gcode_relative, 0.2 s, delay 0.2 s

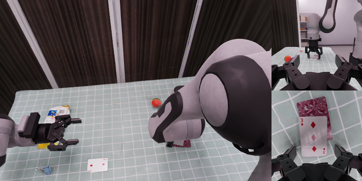R 407 -207 14, 0 2 -100, -96 28 1, 80. L 366 176 180, 3 -100 1, -100 -3 0, 78. Camera 9 -36 809, 66 -2 -75, -4 -100 -1

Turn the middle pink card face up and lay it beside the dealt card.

T1 G91 G1 X0.0 Y0.5 Z0.0 A0.0 B0.0 C0.0 S76.9
T2 G91 G1 X0.0 Y0.0 Z0.0 A-0.1 B0.0 C-0.1 S78.0
